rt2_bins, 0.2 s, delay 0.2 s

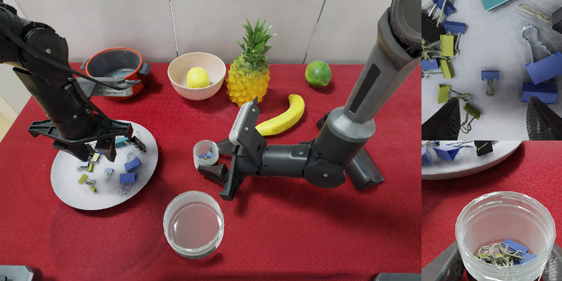R 266 -8 26, 30 85 -44, 94 -34 -1, 51. L 241 199 79, -1 0 -100, -1 -100 0, 45. Camera -2 -22 458, 59 2 -81, 2 -100 -1

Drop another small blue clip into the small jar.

0 128 128 128 128 128 128 135 128 128 123 128 128 128 154
